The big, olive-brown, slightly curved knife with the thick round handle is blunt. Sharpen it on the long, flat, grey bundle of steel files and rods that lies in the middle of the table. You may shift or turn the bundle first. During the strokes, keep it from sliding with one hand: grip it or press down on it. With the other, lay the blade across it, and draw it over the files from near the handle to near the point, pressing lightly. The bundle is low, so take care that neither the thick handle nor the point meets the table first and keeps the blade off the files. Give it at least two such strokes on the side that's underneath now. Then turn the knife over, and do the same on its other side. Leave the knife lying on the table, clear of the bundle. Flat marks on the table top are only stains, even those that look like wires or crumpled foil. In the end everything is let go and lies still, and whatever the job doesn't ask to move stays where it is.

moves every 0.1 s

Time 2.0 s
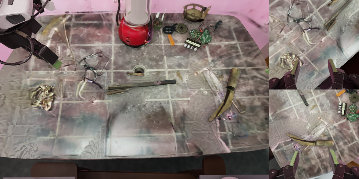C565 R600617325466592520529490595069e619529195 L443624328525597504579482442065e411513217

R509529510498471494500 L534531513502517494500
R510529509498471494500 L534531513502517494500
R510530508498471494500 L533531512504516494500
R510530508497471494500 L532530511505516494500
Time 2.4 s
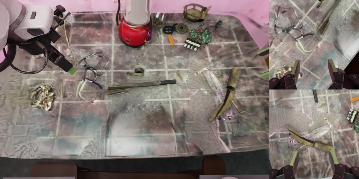C565 R600626327465593511501489599069e623526206 L452633329531595501567479429065e413512228

R510531508497471494500 L531530510506516494500
R510531508497470494500 L531530509506515494500
R511531508497470494500 L530530508507515494500
R511531508498470494500 L529530508508515494500
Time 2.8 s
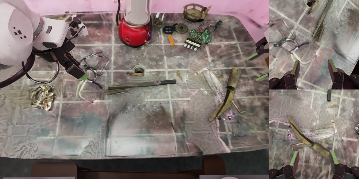C565 R600635329466594500473490596069e625524219 L461642330537593501554479418065e417512237

R512532508498470494500 L528529507509514494500
R512532508498471493500 L527528507509514494500
R512533508498471493500 L527527507510513494500
R512533509499471493500e494498549 L527527508510513495500
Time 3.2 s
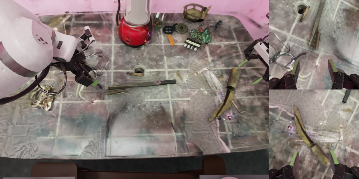C565 R601645329471595490447493585069e625522232 L469651329544590503541483410065e423513245

R512534510499471493500e496501548 L526526508511513495500
R512534511500471494500 L525526507512512495500
R510532511500472495500 L524524507512511495500
R509528511500475496500 L522522506510510495500
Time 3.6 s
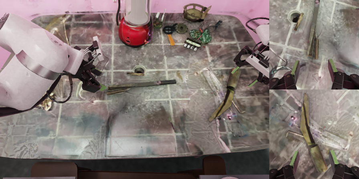C565 R602656331480596482426497567069e626524244 L475658329550586506529490405065e429515251

R509523510500479497500 L519518506509509496500
R507515509501486498500 L514512507506506498500
R506512508501488499500 L513509506505505498500
R505511507501490500500 L513507505505504497500
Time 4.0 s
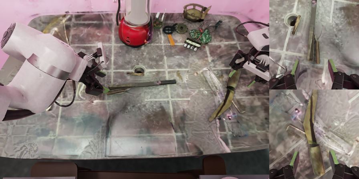C565 R603661332486597479416500555069e626525250 L478662329552585508523495403065e433517255

R504511507501490500500 L514506504505504496500
R502512507501491500500 L514506503504504496500
R501511508501491501500 L514506503503503497500
R501511508501491501500 L514506503503503497500
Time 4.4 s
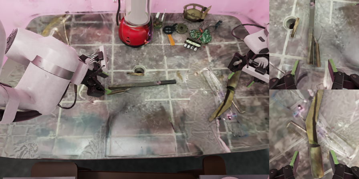C565 R604664332489597478412501548069e627527252 L480664329554583510519499402065e435518257

R501511507500492501500 L513505503503503497500
R502508507500494501500 L511504503502502497500
R501505506500496501500 L509502504502502498500
R502503505501497501500 L508500504
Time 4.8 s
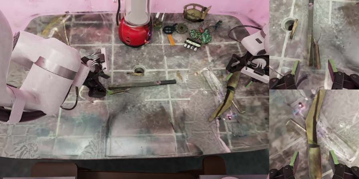C565 R603665333490597477410501544069e628528254 L481665329555583510517500401065e436518258

R502502505 L508499504
R503502504 L508499503
R502502504 L507499502
R502502504 L504500502
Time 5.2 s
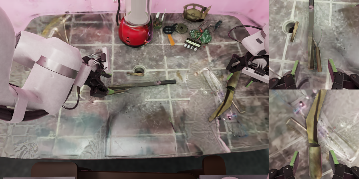C565 R604666333490597478409501542069e629528254 L482665330556582510517501401065e437519258

R500501503 L502501501
R499501502
R499500501
hold
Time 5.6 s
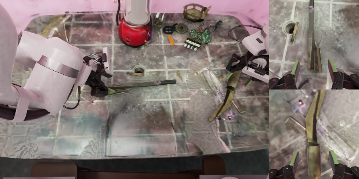C565 R604666334489597478409500542069e629529255 L483665330556582510517501401065e437519259

hold
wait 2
R501508499 L500507500
R501516499 L500516499
R500522499 L500522499
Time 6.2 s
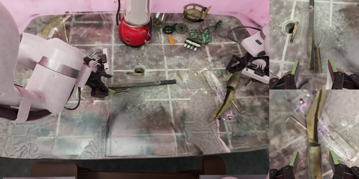C565 R605668334490597478409500541069e630530256 L483667330557582511517501401065e438520260

R498523500 L500524500
R497520501 L500522501
R497514502 L500516503
R498511502 L500513503
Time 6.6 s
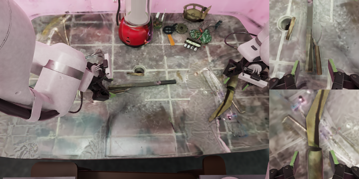C565 R605674333490597477408500540069e632533259 L483673329556582510517501401065e441522264

R499509502 L500511503
R499510502 L500510502
R499510502 L500510501
R498510502 L499511501
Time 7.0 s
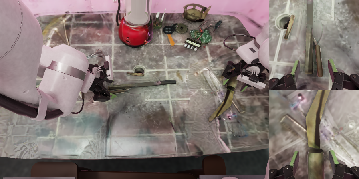C565 R605677333490597477408500540069e633534260 L483675329556582510516501401065e443524266

R498509502 L499509502
R498506502 L499507502
R498503502 L499504502
R498501503 L499502502
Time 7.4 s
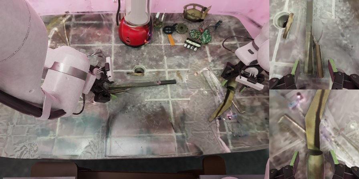C565 R604678333490597477408500540069e634535261 L484677330556582510516501401065e444525267

R499500503 L498501501
R499500502 L498500501
R499500502 L498500501
hold
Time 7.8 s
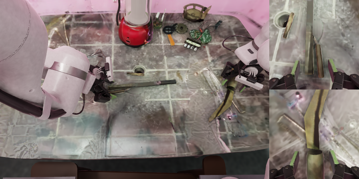C565 R604678334490597478409500541069e634536261 L483678330556582510517501401065e444525267

hold
hold
hold
hold
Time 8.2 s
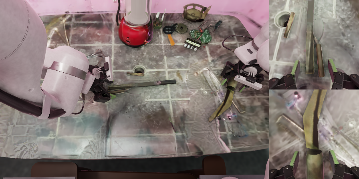C565 R604678334490597478409500542069e634536261 L483678330556582510517501401065e444525268

hold
R500500500500500500460 L500500500500500500460
R500500500500500500460 L500500500500500500460
R500500500500500500460 L500500500500500500460
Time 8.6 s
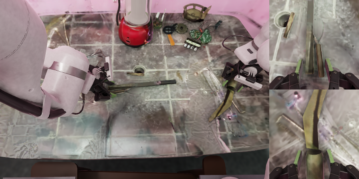C565 R604678334490597478409500542052e634536261 L483678330556582510517501401048e444525267

R500500500500500500460 L500500500500500500460
R500500500500500500460 L500500500500500500460
R500500500499500500462 L500500500500500500464
R500500500499500500462 L500500500500500500464
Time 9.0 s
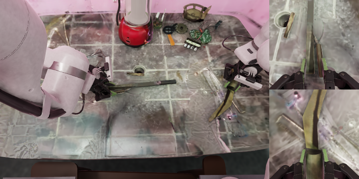C565 R604678334490597478409500542038e634536261 L483678330556582510517501401036e444525268

R500500500499500500462 L500500500500500500464
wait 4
R500489498
R500479498500501500490
R497464498500505499490
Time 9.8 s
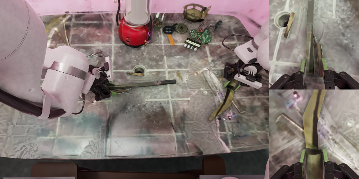C565 R603677335489597478410499543038e634535261 L483678330556582510517501401036e444525268

R496451496500508498490
R499454493500508496490
R497462488499513493490
R493473483499519491490e464468479
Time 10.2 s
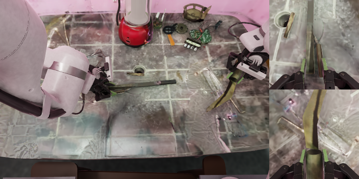C565 R601665337487597481415499552038e630530255 L483678330556582510517501401036e444525268

R488480480499524491490e461470481
R485483480499526491490
R484486482500527491490
R484488484501527491490
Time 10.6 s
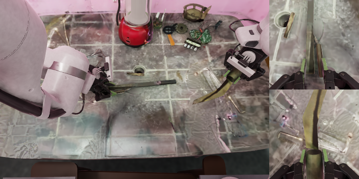C565 R595660334488598482430504572038e623524251 L483678330556582510517501401036e444525268

R484489484502527490490
R485491484502528490490
R486494484501528490490
R486496484501529491490
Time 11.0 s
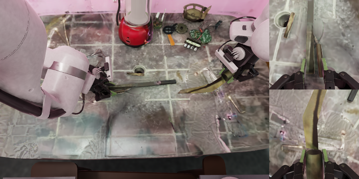C565 R588654332490599487452507588038e614519247 L483678330556582510517501401036e444525268

R484498486501529492490
R483498487502529493490
R481499487502529494490
R480500487502529495490
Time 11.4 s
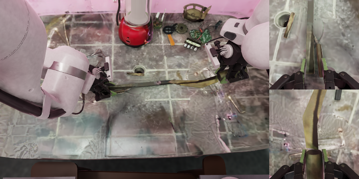C565 R581651331494599491479508598038e609516243 L483678330556582510517501401036e444525268

R479501488502529496490
R478501489502529496490
R478502489502529496490
R477502489503528497490
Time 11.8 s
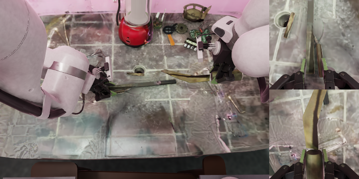C565 R573649329495600495508506600038e607515241 L483678330556582510517501401036e444525268

R477504489503528497490
R477505489503528498490
R478506490503529498490
R478506490503529498490
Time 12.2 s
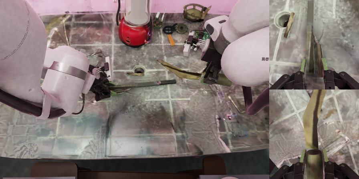C565 R565648328496600500535502594038e604514239 L483678330556582510517501401036e444525268

R478508491503529498490
R478509491503529498490
R478512492502528498490
R478513493502528498490
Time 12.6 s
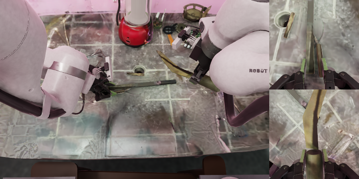C565 R556646327497600504560498580038e601514239 L483678330556582510517501401036e444525268

R478515494502529498490
R478517494502529498490
R478518495503529499490 Le505500497
R479519496503529499490 Le505500497
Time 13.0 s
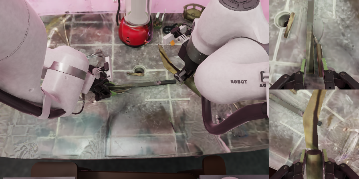C565 R547647327499600509580496560038e596513240 L483678330557582510516501401036e444525267

R479520497503529499490
R479521497502529500490
R478523499502529500490
R478523501503529500490
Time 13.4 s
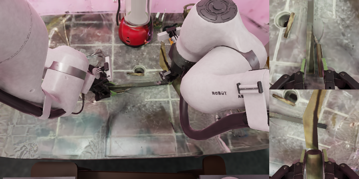C565 R538649326500599513593496536038e589513243 L483678330557582510516501401036e445525267

R477525502503529500490
R476526502503528500490
R476528502503528500490
R475529502503528500490
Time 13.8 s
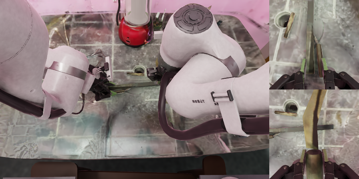C565 R529652327501599517600498508038e580513246 L483678330557582510516501401036e445525267

R475531503503528500490
R475533503503528501490
R484529503502520500490
R492533502501514499490
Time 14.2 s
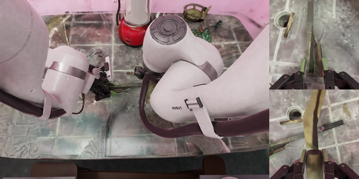C565 R520657328503598520599501484038e571515249 L483678330557582510516501401036e445525267

R498534501500509498490
R501535500500507498490
R502534499500506499490
R502532498499505499490e476511517
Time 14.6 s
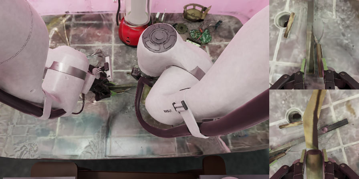C565 R518662329504598522597501477038e565517252 L483678330557582510516501401036e445525267

R503529497499504499490e480511516
R505527497499504499490
R507525498499503499490
R507525498499503498490
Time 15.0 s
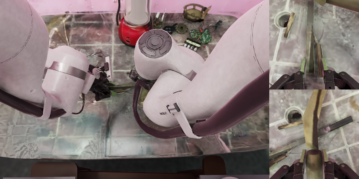C565 R517666329504598522597502474038e561519254 L483678330557582510516501401036e445525267

R507523498499503498490
R508521498
R508518498
R509516497
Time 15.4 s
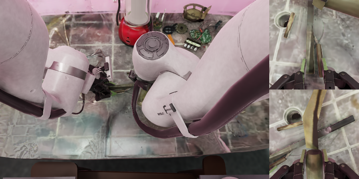C565 R516668330505597522596502472038e559520255 L483678330557582510517501401036e445525267

R509515496
R509515496
R509514496
R507510497
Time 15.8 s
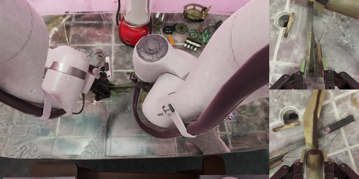C565 R518670329506598521596500472038e558521257 L483678330557582510517501401036e445525267

R505505497
R502501498
R500498498
R500497498
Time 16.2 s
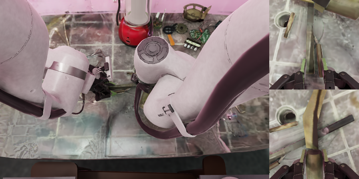C565 R519672329506598521596500472038e557521257 L483678330557582510517501401036e445525267

R500497498
R500497499
R500497499
R500497499
R500497499
R501498499
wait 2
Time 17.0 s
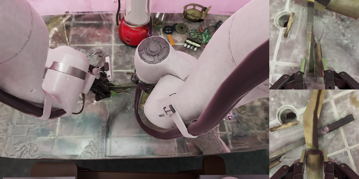C565 R518671329506598521596500472038e557521257 L483678330557582510517501401036e445525267

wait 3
R501505500
R502509500501499500490
R502515500
R501520501
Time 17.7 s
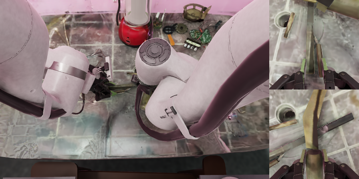C565 R519672328505598521596500473038e557521257 L483678330557582510517501401036e445525267

R500520501500500500490
R498517501499500500490
R494512494497501501490
R489507487496501502490
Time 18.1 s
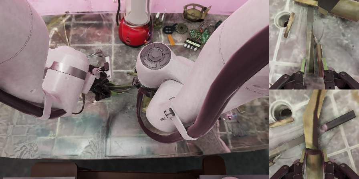C565 R519675326505598520596500472038e556522259 L483678330557582510517501401036e445525267

R485504476494500502490
R483502466493499502490
R483500458493499501490
R485499454493499500490
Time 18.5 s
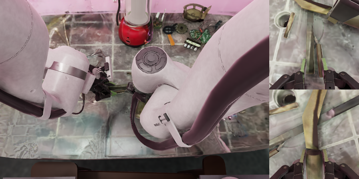C565 R513675319502599516596502473038e556521257 L483678330556582510517501401036e445525267

R486499451494500500490
R485499449494501500490
R484499447495502500490
R483498446495502500490
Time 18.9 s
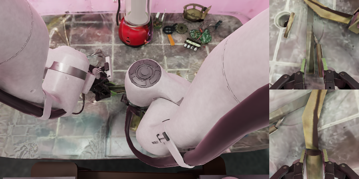C565 R508675306501599512597502474038e558520253 L483678330556582510517501401036e445525267

R487493456496502499490
R491487466497502499490
R502488494498502499490
R511489516498502499490
